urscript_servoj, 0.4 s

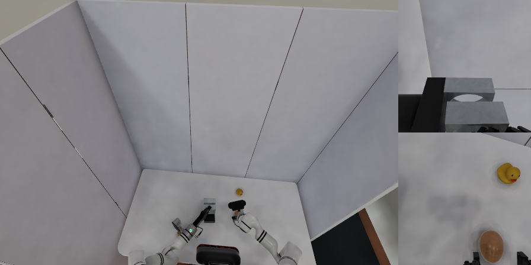R joints 28 108 -122 -91 13 80 38, 390 -191 53, 42 -8 -90, 15 -97 16, 55. L joints -18 -111 158 56 127 -53 100, 392 2 177, 76 -65 2, 0 3 100, 8. Camera -70 64 1353, 67 0 -74, 1 -100 1
servoj([0.4974, 1.8868, -2.1276, -1.5896, 0.2330, 1.3929, 0.6680]) # right
rq_move(29) # right
servoj([-0.3055, -1.9447, 2.7644, 0.9765, 2.2126, -0.9289, 1.7389]) # left
rq_move(222) # left

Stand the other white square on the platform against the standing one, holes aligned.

servoj([0.5174, 1.9074, -2.1249, -1.4669, 0.2367, 1.3006, 0.6489]) # right
rq_move(25) # right
servoj([-0.3679, -1.9877, 2.7634, 0.8478, 2.2175, -0.9726, 1.6710]) # left
rq_move(255) # left
